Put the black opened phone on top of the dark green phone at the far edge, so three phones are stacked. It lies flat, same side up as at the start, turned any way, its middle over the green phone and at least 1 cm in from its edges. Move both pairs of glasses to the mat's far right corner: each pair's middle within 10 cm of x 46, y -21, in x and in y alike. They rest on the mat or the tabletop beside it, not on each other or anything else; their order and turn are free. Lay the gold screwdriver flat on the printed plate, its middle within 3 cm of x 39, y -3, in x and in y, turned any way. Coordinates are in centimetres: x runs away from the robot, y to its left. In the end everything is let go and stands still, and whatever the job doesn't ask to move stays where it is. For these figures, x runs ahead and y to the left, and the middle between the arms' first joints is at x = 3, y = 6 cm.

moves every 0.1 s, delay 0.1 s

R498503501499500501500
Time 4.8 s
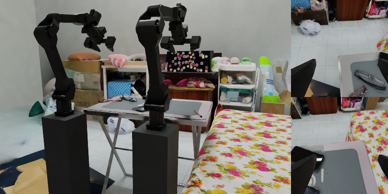C512 R546506549531565569590503457087 L442504595533561572590501457086

R492512504498501504500
R483525508496502508500
R474536510494503511500
R467544510491504513500
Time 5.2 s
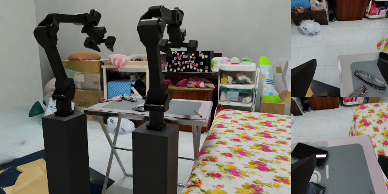C512 R538517552524573564588510454087 L442504595533561572590501457086

R460552506489505514500
R456556501487506513500
R454557495486507511500
R454556489486508508500
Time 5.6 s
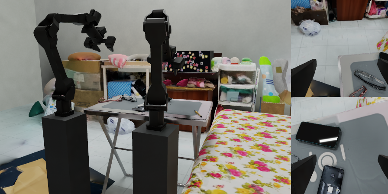C512 R520539551516587547582515444087 L442504595533561572590501457086

R456554483486509505500
R460550478487508502500
R466543476489507500500
R474536476491506498500
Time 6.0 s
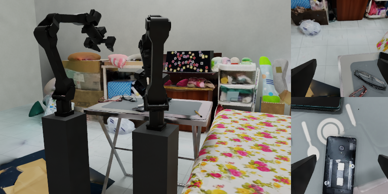C512 R505558542519594529575505434087 L442504595533561572590501457086

R481528479493506498500
R486520483495504498500
R492511490498502498500
R497504497
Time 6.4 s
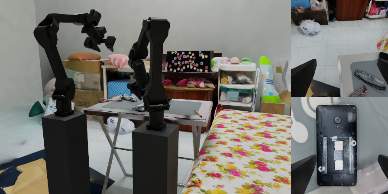C512 R500565536523595522572499430087 L442504595533561572590501457086

hold
hold
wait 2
R500502506
R501505511
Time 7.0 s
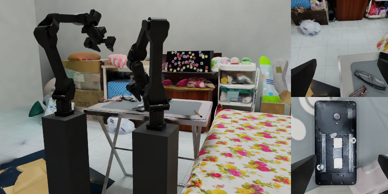C512 R500566536524595522572498430087 L442504595533561572590501457086

R501506513
R501506513
R501507513
R501505510
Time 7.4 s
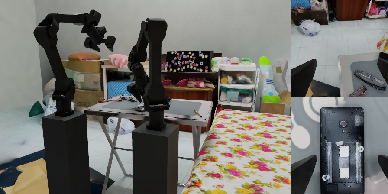C512 R501569542524595522571498430087 L442504595533561572590501457086

R500507505
R500509501
R500509500
R499508500
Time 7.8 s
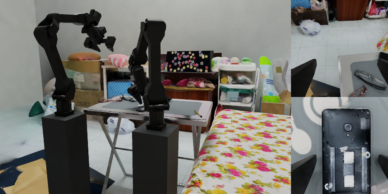C512 R501572543524595522571498430087 L442504595533561572590501457086

R499507500
R500505499
R500503499
R500501499499499500495
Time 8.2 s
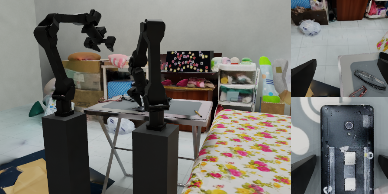C512 R501574542524595522572498430084 L442504595533561572590501457086

R500501500499500500495
R500500500500500500492
R500500500500500500492
R500500500500500500492
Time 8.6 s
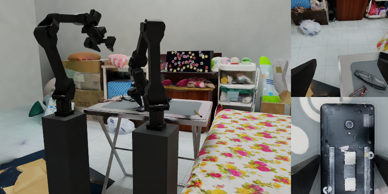C512 R501574542524595522572498431073 L442504595533561572590501457086

R500500500500500500493
R500500500500500500495
R500500500500500500494
R500500500500500500495
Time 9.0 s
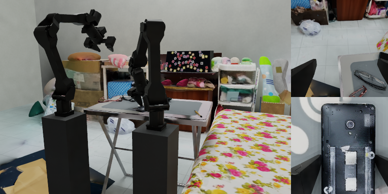C512 R501574542524595522572498431072 L442504595533561572590501457086

R500500500500500500495
R500496500500500500506
R500491500
R500487500
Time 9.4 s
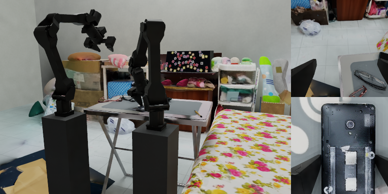C512 R501572542524595521572498431072 L442504595533561572590501457086

R500485501
R500484501
R500485500
R500492500
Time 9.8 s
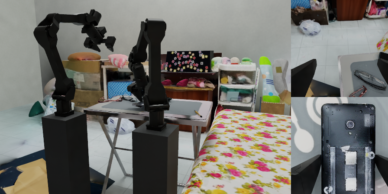C512 R501566543524595521572498430072 L442504595533561572590501457086

R500497500
hold
hold
R500499503500499500500
R499498511499496501500
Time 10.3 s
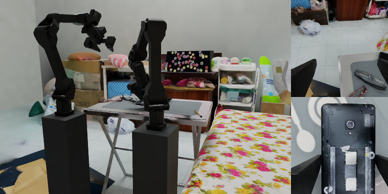C512 R501566543523595522572498431072 L442504595533561572590501457086

R499496521499492501500
R500494530498489501500
R502493538498486501500
R504493545499484502500
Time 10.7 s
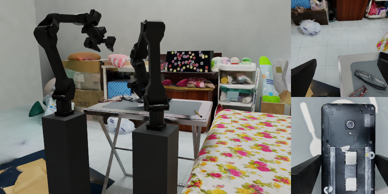C512 R501564554518596522581498441072 L442504595533561572590501457086

R507494549499482501500
R511495551500481501500
R515497551500480501500
R517499548501481500500
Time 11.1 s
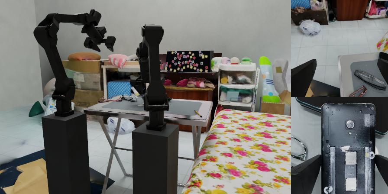C512 R505563574510596525593500464072 L442504595533561572590501457086

R518500543502482500500
R518500538502484499500
R517500531502486499500
R513501523502489499500
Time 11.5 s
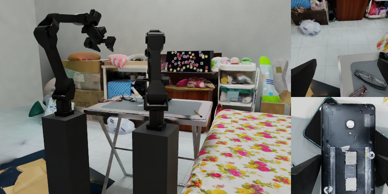C512 R513564590503596529599500488072 L442504595533561572590501457086

R508501513502494499500
R502501505
hold
hold
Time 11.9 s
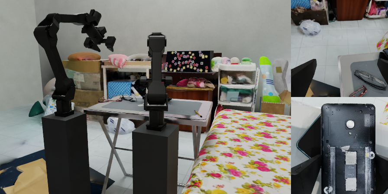C512 R514564593502595530600500491072 L442504595533561572590501457086

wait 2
R501503498
R501506495
R500505496
R499504499
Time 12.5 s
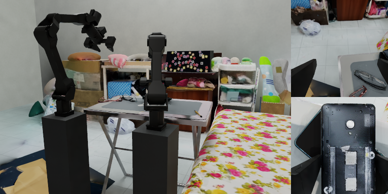C512 R514566591502595530600500491072 L442504595533561572590501457086

R500505500
R500504500
R501505500
R500504499
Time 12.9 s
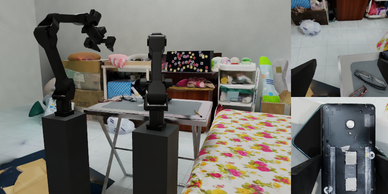C512 R514568591502595530600500491072 L442504595533561572590501457086

R500503500
R500501500500500500515
R500500500500500500515
R500500500500500500509
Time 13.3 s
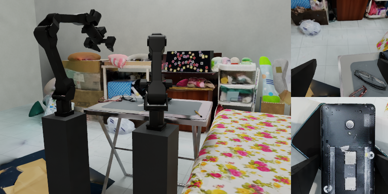C512 R514568591502595531600500491088 L442504595533561572590501457086

hold
hold
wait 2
R500495500
R500490500
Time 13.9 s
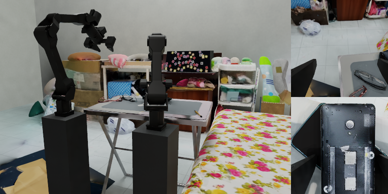C512 R514567591502595530600500491086 L442504595533561572590501457086

R500486500
R500485500
R500489500
R500495500
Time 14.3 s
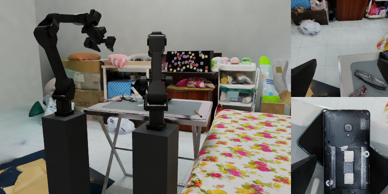C512 R514563592502595531600500491086 L442504595533561572590501457086

hold
hold
hold
R504500498
R515499491499499500500
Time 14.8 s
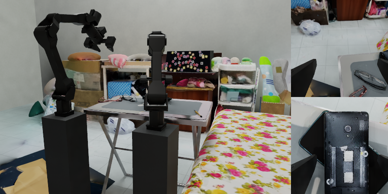C512 R514562591502595530600500491086 L442504595533561572590501457086

R531498482498499500500
R544498472498499500500
R553499461497498500500
R557499451497497500500
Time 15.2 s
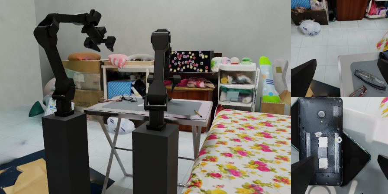C512 R533561578501596527600501494086 L442504595533561572590501457086

R558499442498497500500
R553501433498498500500
R547502428499498500500
R538504425500497501500
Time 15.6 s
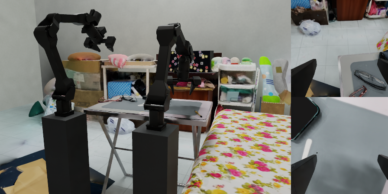C512 R552561555499597526600502496086 L442504595533561572590501457086

R528506425501497501500
R518508428501498501500
R508509434502498500500
R502510442503498500500
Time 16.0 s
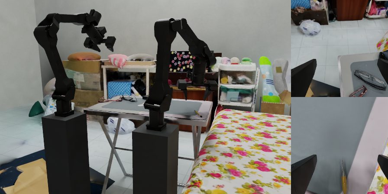C512 R560563527497596528600504499086 L442504595533561572590501457086

R497509452503498500500
R494508463
R494506473502499499500
R496504484
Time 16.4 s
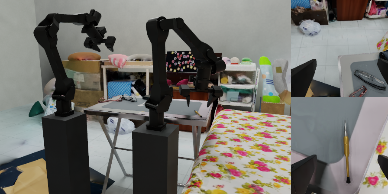C512 R558566511496595532600504501086 L442504595533561572590501457086

R499502494
hold
hold
hold
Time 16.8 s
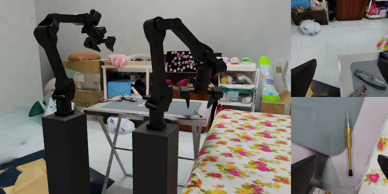C512 R558566510497594533600503502084 L442504595533561572590501457086

hold
R501502506500499500495
R502504511500498500495
R502505514500497500490
R503504513500497500490
R503504513500497500490
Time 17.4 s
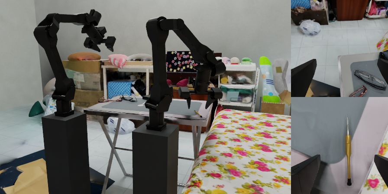C512 R559568515495594533600503506066 L442504595533561572590501457086

R502503509500498500490
R501506504500499500490
R500508500500500500490
R500510500500500500490
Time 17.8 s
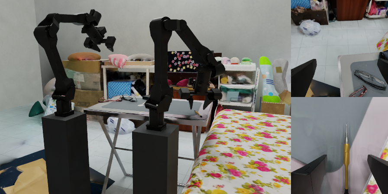C512 R559570516495594533600503507048 L442504595533561572590501457086

R500506500500500500490
R500505500500500500490
R499506500500500500490
R500505500500500500495
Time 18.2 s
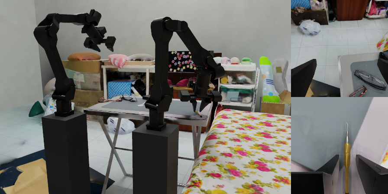C512 R559573516495594533600503507029 L442504595533561572590501457086

R500503500500500500490
R500501500500500500490
R500501500500500500493
R500500500500500500490
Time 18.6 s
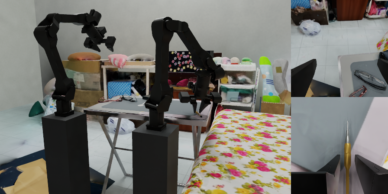C512 R559573516495594533600503507008 L442504595533561572590501457086

R500500500500500500495
R500500500500500500495
R500501499500500500495
R500500500500500500505
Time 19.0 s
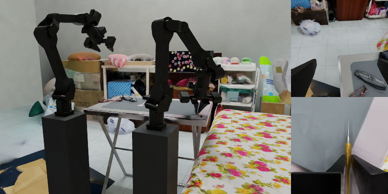C512 R559573516495594533600503507007 L442504595533561572590501457086

hold
R500496500
R500491500
R500487500
R501485500
R501487501
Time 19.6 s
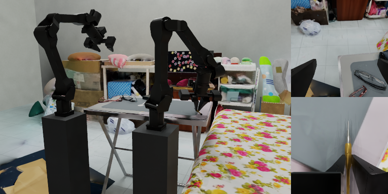C512 R559569516495594532600503507007 L442504595533561572590501457086

R500493501
R500498500
hold
hold
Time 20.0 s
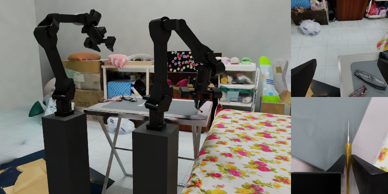C512 R559568516495594532600503507007 L442504595533561572590501457086

R499499504500498500500
R495497515500490500500
R489496530499480500500
R481495544499471499500
R471495554500465499500
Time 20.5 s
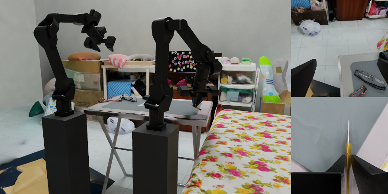C512 R555567526487595529595503530007 L442504595533561572590501457086

R460496558500461500500
R450498559500458500500
R441500556500457500500
R436502549500458501500
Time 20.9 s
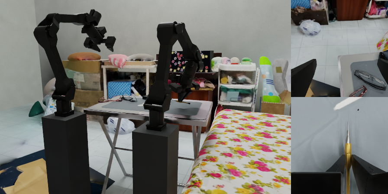C512 R536566549473595518563504577007 L442504595533561572590501457086

R436503540501462501500
R442504530501468501500
R452504520500475501500
R471502511500485500500
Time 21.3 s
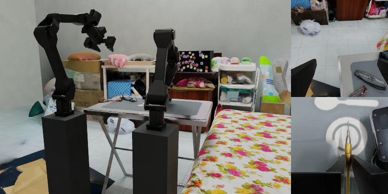C512 R514568562466594504522503598007 L442504595533561572590501457086

R489501504500494500500
hold
hold
hold
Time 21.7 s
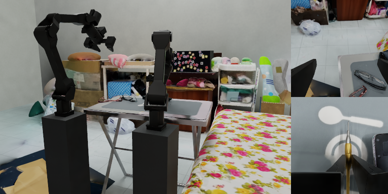C512 R511569562466594502517504598007 L442504595533561572590501457086

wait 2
R499505501
R500512500
R500513499
R500509499
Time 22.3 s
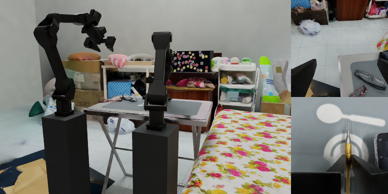C512 R511572562466594502517504598007 L442504595533561572590501457086

R500506500
R500504500
hold
R500500500500500500514
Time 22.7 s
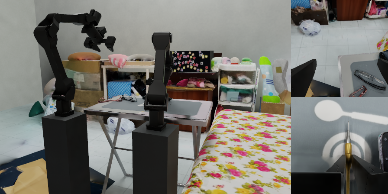C512 R511573562466594502517504599007 L442504595533561572590501457086

R500501499500500500513
R500501500500500500509
hold
hold
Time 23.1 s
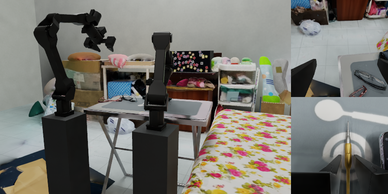C512 R511574562466594502517504599019 L442504595533561572590501457086

hold
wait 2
R500495500
R500490500
R500486500
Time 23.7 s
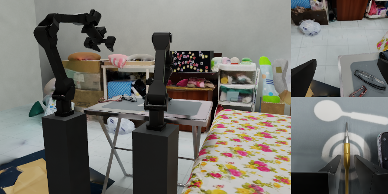C512 R511571562466594502517504599019 L442504595533561572590501457086

R500485500
R500484500
R500487500
R500487500500500500540
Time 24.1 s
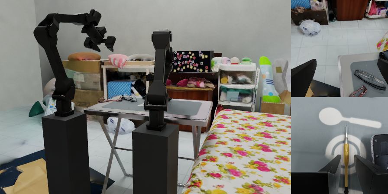C512 R511566562466594502517504598019 L442504595533561572590501457086

R500487500500500500540
R500487500500500500533
R500492500500500500512
R500498500
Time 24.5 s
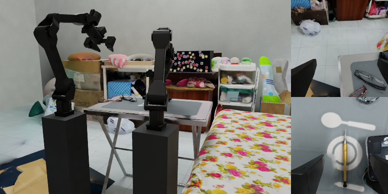C512 R511562562466594502517504598066 L442504595533561572590501457086

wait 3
R499500501500501500500
R497500504500503499500
R494501507499506499500
R490501511499509498500
